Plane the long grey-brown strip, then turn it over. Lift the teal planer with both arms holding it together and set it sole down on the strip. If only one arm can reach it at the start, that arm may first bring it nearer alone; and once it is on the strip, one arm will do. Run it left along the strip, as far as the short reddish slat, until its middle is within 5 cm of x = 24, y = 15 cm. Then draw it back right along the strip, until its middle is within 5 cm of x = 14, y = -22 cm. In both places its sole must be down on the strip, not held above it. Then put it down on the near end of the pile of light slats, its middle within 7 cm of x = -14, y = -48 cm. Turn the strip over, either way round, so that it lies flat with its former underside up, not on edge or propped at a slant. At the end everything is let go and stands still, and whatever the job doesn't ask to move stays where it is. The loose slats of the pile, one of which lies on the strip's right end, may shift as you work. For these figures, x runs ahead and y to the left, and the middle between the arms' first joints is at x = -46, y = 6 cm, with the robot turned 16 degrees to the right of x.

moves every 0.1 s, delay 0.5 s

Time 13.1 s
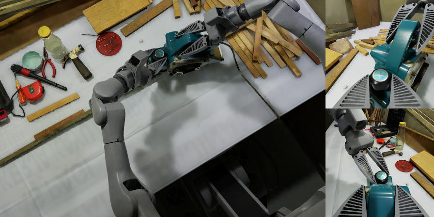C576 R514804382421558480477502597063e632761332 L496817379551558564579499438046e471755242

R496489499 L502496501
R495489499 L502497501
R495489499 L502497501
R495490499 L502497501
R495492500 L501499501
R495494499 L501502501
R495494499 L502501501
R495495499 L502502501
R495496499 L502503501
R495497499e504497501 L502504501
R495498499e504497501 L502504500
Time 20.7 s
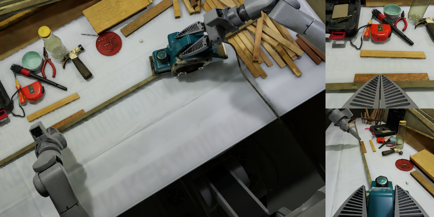C576 R514806382421558480477502597062e635756334 L392833310472582550587499550000e462750203

R501497503 L497499499e498494500
R501499501 L498499499e498495500
L496497499
L497498500
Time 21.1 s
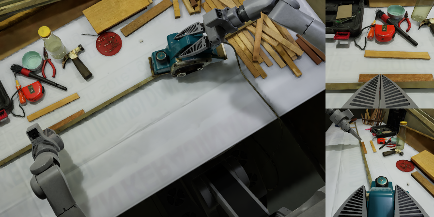C576 R513806381421557479476503597062e635755334 L390833309471582550586499550000e461748202

L498499500
hold
hold
L500502499
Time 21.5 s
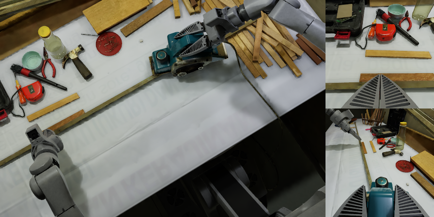C576 R513805381421557480476502597062e636755334 L390834309471582550587500550000e461747202

L500504497
L501504497
L501504498
L501504498
L501503498
L502504498
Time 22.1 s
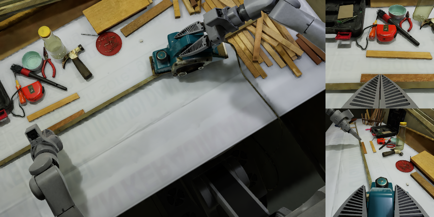C576 R513805382421557480476502597062e636755334 L389834308471582550586500550000e461747202

L502505498e499495498
L501504498e498493498
L497502498
L497502500
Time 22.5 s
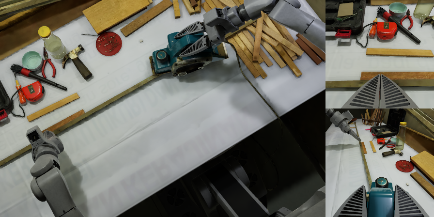C576 R513805382421557480476502597062e636755334 L390835307471582550586500550000e461747201

L500503500
L500504500
L501507500
L501505500
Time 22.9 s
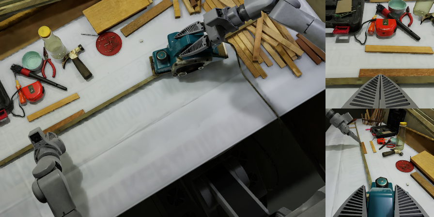C576 R513805382421557480476502597062e636755334 L390837307471582550586500550000e461746200

L500506499
L500507499
L501506499
L501506499
